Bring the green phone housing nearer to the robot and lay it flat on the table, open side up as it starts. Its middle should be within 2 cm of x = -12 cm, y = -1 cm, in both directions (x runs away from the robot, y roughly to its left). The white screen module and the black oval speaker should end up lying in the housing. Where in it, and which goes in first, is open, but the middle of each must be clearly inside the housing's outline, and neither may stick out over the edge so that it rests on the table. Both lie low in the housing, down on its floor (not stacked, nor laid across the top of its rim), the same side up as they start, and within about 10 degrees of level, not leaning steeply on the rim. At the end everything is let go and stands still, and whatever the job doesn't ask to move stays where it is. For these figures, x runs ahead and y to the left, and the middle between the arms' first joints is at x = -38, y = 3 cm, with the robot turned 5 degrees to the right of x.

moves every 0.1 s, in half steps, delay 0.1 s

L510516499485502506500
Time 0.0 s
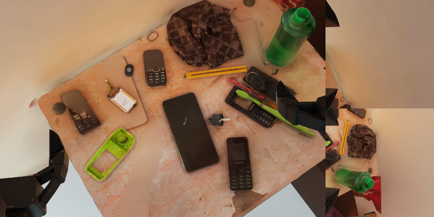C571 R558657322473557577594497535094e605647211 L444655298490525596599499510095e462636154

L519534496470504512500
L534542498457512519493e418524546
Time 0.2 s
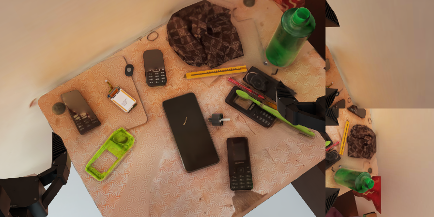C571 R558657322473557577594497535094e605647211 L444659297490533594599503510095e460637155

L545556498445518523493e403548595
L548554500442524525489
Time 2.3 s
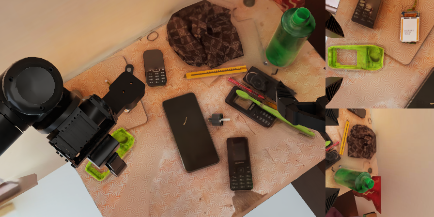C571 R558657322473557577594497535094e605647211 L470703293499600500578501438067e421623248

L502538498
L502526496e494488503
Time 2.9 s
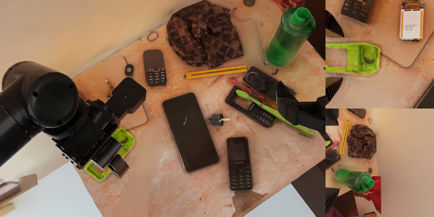C571 R558657322473557577594497535094e605647211 L470711294500600500579500438067e422622249

L500500500500500500473e487474510
L500500498500500500479e487472510
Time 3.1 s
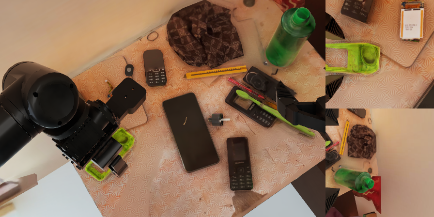C571 R558657322473557577594497535094e605647211 L470711293500600500579499438055e421621250

L494500501502500502491
L498502498500500500491
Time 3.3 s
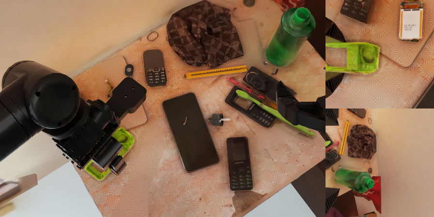C571 R558657322473557577594497535094e605647211 L470711294500600500579500438049e420619251

L500500498500500500491
hold
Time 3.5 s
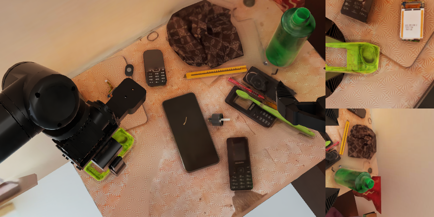C571 R558657322473557577594497535094e605647211 L470711293500600500579500438049e420619251

hold
hold
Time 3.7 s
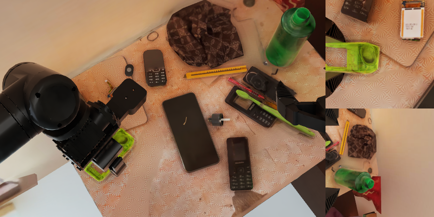C571 R558657322473557577594497535094e605647211 L470711293500600500579500438049e420619251

hold
L500472500
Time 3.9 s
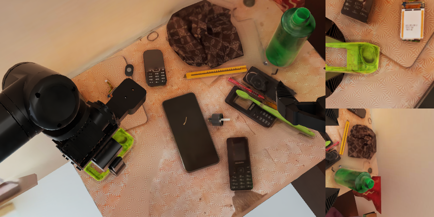C571 R558657322473557577594497535094e605647211 L470711293500600500579500438049e420619251

L500446500
L521442497502472500490
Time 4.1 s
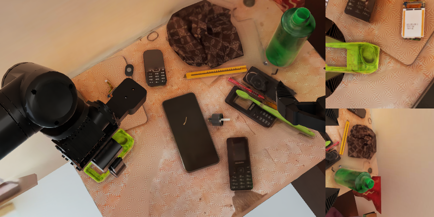C571 R558657322473557577594497535094e605647211 L470707293500600499579500439049e419618251

L544450489502444500490e479486489
L552480474498434500490e482502480
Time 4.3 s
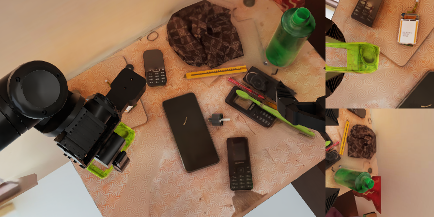C571 R558657322473557577594497535094e605647211 L474701293500600501587500451049e418616250

L554498473500434502490
L561504465498432500490
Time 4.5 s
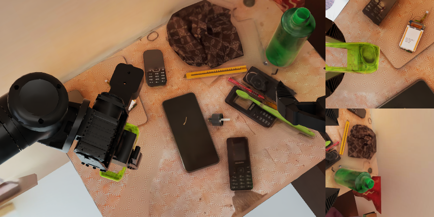C571 R558657322473557577594497535094e605647211 L479699291499600501597501475049e416617248

L565504464498432498490
L563500468498432498490e513536479
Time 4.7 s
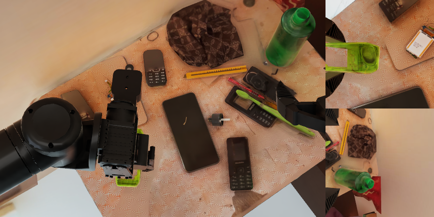C571 R558657322473557577594497535094e605647211 L485699288499600501600501501049e417621245

L567500468499432496490e524534489
L567500468500434498490
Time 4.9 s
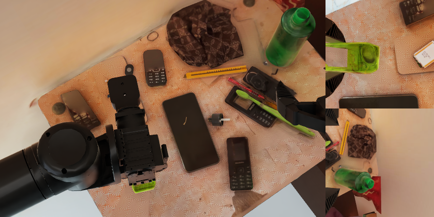C571 R558657322473557577594497535094e605647211 L491699286499600501596500528049e419625243

L567504464498434498490
L576510459496442498490e555512543
